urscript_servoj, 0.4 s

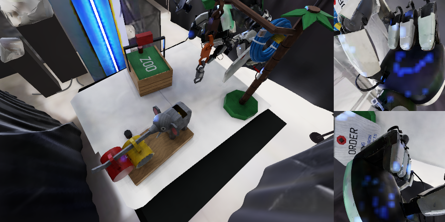R joints -9 -146 114 -56 -80 1, 371 191 74, -28 -17 -94, -96 5 28, 87, tips 8 127 79, 13 13 84, 15 73 13, 34 72 4, 50 73 -9. L joints 68 -66 95 -14 -47 -29, 508 259 81, 25 -94 23, 95 20 -22, 5, tips 36 -91 64, 34 -57 65, 19 -73 9, 32 -72 -5, 47 -70 -19. Camera 668 -182 402, -41 33 -85, 60 80 2
servoj([-0.1593, -2.5561, 1.9933, -0.9687, -1.4037, 0.0109]) # right
rq_move(31) # right
set_thumb([0.008, 0.127, 0.079]) # right
set_index([0.013, 0.013, 0.084]) # right
set_middle([0.015, 0.073, 0.013]) # right
set_ring([0.034, 0.072, 0.004]) # right
set_little([0.050, 0.073, -0.009]) # right
servoj([1.1839, -1.1587, 1.6502, -0.2525, -0.8177, -0.4995]) # left
rq_move(242) # left
set_thumb([0.036, -0.091, 0.064]) # left
set_index([0.034, -0.057, 0.065]) # left
set_middle([0.019, -0.073, 0.009]) # left
set_ring([0.032, -0.072, -0.005]) # left
set_little([0.047, -0.070, -0.019]) # left

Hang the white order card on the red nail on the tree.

rq_move(17) # right
set_thumb([0.009, 0.126, 0.079]) # right
servoj([1.1422, -1.1972, 1.7196, -0.2210, -0.7813, -0.5227]) # left
rq_move(255) # left
